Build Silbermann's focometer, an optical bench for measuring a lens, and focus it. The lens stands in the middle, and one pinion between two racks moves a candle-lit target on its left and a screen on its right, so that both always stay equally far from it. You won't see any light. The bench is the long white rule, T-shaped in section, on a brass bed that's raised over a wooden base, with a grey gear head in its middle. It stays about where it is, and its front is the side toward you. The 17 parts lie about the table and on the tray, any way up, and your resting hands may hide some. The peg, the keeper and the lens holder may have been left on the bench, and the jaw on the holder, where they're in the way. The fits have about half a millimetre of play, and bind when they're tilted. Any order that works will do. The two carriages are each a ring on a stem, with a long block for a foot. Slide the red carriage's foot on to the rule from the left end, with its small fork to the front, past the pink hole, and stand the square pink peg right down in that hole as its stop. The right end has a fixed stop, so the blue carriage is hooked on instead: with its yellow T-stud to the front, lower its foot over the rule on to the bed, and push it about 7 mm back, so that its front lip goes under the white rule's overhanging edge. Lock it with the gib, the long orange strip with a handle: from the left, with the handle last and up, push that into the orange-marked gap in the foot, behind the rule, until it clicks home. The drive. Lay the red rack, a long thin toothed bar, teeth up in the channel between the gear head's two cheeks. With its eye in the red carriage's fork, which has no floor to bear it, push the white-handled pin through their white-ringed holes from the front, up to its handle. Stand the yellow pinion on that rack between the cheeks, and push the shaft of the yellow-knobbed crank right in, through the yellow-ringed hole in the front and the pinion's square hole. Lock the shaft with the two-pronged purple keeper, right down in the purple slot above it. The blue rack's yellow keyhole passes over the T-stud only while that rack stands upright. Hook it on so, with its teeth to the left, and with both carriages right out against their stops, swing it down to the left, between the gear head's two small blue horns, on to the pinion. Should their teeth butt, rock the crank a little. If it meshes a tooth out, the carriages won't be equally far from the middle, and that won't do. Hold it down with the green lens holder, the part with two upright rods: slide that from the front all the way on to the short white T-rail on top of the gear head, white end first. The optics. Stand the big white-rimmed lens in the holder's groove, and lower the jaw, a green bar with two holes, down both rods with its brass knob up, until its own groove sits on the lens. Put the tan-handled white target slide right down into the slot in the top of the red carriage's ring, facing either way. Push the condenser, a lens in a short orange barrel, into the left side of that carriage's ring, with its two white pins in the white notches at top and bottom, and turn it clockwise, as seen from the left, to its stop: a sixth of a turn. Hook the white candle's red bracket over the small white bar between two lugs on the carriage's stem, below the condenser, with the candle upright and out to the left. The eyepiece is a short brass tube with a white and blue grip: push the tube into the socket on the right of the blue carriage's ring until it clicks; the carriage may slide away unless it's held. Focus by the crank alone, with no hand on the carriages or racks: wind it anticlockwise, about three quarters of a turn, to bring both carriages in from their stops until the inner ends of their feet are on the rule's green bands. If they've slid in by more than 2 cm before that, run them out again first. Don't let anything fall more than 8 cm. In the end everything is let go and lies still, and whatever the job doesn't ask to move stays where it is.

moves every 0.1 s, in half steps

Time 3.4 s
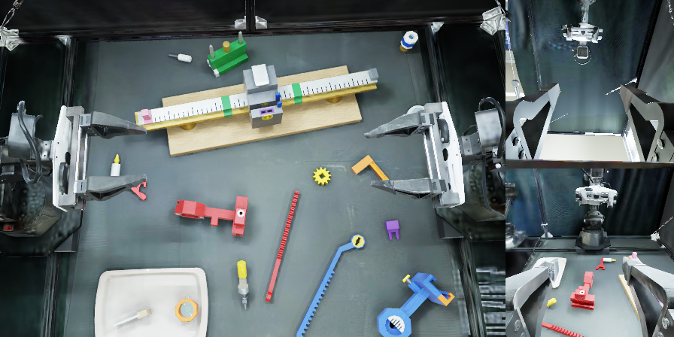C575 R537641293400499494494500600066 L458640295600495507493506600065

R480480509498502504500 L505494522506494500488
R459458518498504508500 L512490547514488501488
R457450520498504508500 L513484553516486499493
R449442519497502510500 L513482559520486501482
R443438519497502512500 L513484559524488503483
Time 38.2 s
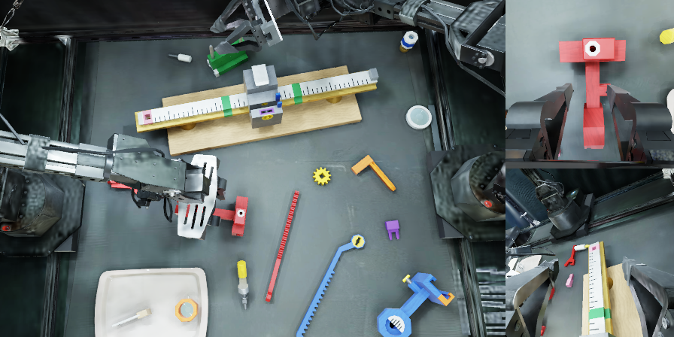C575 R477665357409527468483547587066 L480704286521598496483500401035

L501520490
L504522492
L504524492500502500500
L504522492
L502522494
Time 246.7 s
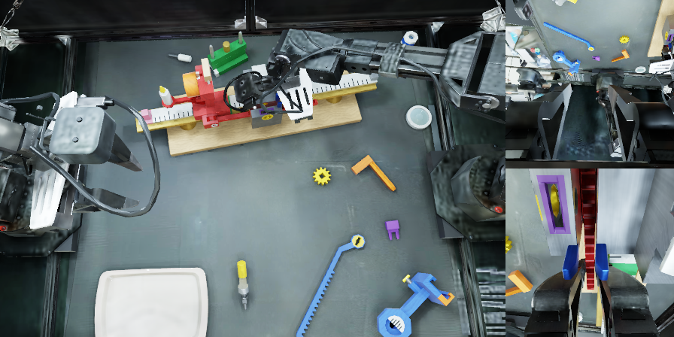C575 R521703342517598501480503598008 L459627280563578492502508600038

R494494500
R494494500
R494494500
R496494498
R496494498
R496494500
R496494500
R496494500
R496494498
R496494500
R496494500
R496494500
R496494500
R496494500
R498496500
R498496500
R498494500
R500494500
R500496500
R500494500
R500494500
R500494500
R504494500
R510492499500502500493
R508494498
R506498496
R506498496
R506498496
R508498498
R508498498
R508498498
R508498498
R508498498
R508498498
R506498500
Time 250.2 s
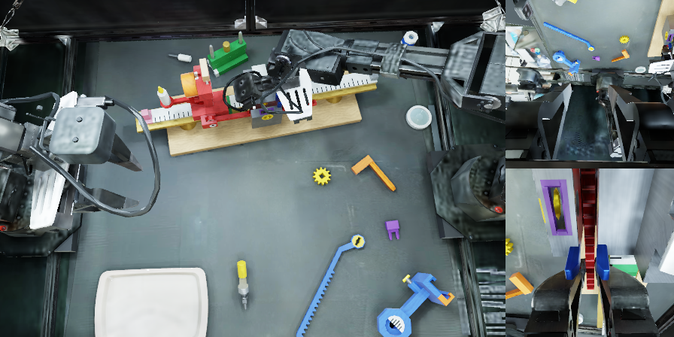C575 R521703341516599501481502598008 L459627280563578492502508600038

R504498498
R504498498
R504498500
R508498500
R508494502
R506498502498498498493
R504502500
hold
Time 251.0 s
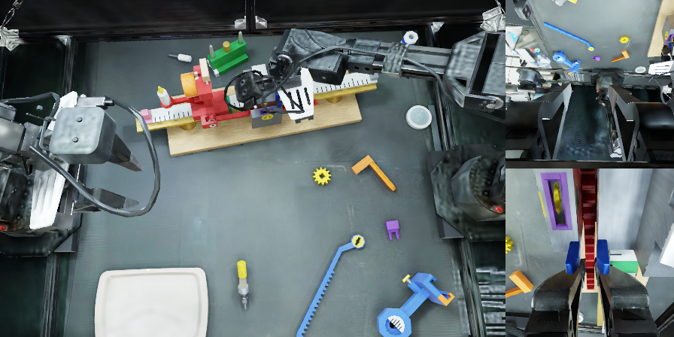C575 R521702341516599501481502598008 L459627280563578492502508600038

hold
hold
hold
hold
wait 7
R500502500500500498514
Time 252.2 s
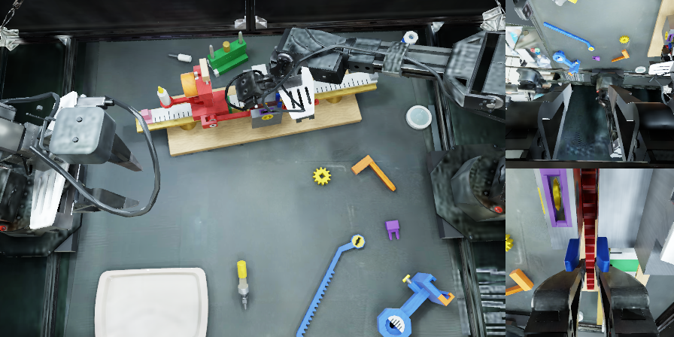C575 R522702342517599500481503598009 L459627280563578492502508600038

R500502500500500498511
R500502500500500500507
hold
hold
hold
hold
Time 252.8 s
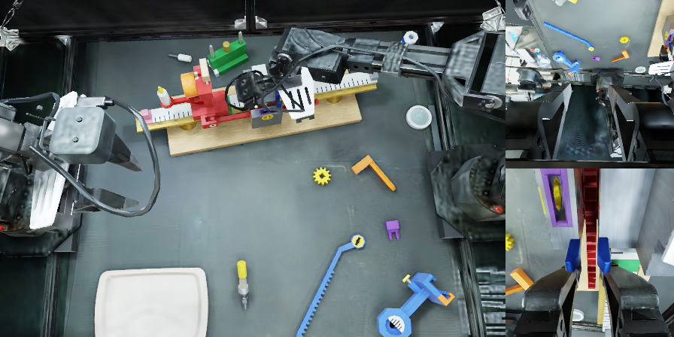C575 R522702341518598500481503598018 L459627280563578492502508600038

hold
hold
hold
R498484500 L513512527506500504500
R494462500502500502500 L525522551513498511500
R490456501502500506500 L529522562513496511500
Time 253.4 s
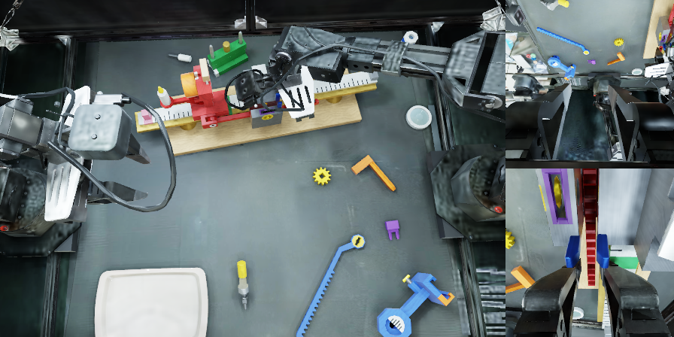C575 R522701342518598500481503598018 L462630284560580496503503600038

R490450501506500506500 L527520565513498513500
R492450504508500504500 L529520570515502515500
R494450504510500503500 L529520570515500515500
R500458502516502499510 L524522573513500515500
R504464504520502499510 L522522575513502515500
